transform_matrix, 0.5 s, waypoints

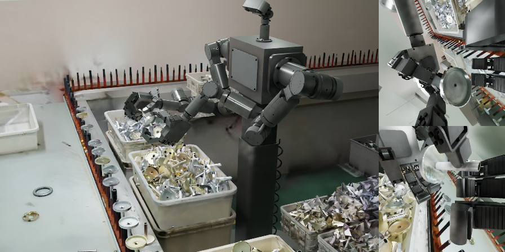R 514 -89 376, 12 92 -36, -98 16 11, 0, tips -62 -89 111, -61 -97 121, -32 -96 100, -6 -90 64. L 480 -58 351, 49 -77 40, 25 -32 -91, 65, tips -58 75 134, -70 147 128, -48 173 130, -11 105 32. Camera 940 1680 986, -32 -88 -34, -94 34 0
right matrix: -0.159 -0.981 0.116 0.514 -0.345 0.165 0.924 -0.089 -0.925 0.107 -0.364 0.376; gripper: 0.000; thumb: -0.062 -0.089 0.111; index: -0.061 -0.097 0.121; middle: -0.032 -0.096 0.100; ring: -0.006 -0.090 0.064
left matrix: -0.834 0.251 0.492 0.480 -0.551 -0.319 -0.771 -0.058 -0.037 -0.914 0.404 0.351; gripper: 0.065; thumb: -0.058 0.075 0.134; index: -0.070 0.147 0.128; middle: -0.048 0.173 0.130; ring: -0.011 0.105 0.032

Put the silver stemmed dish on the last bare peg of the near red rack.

right matrix: -0.159 -0.981 0.115 0.514 -0.343 0.164 0.925 -0.089 -0.926 0.107 -0.363 0.376
left matrix: -0.837 0.251 0.487 0.481 -0.546 -0.316 -0.776 -0.059 -0.040 -0.915 0.401 0.354; gripper: 0.066; index: -0.071 0.149 0.129; middle: -0.047 0.172 0.130
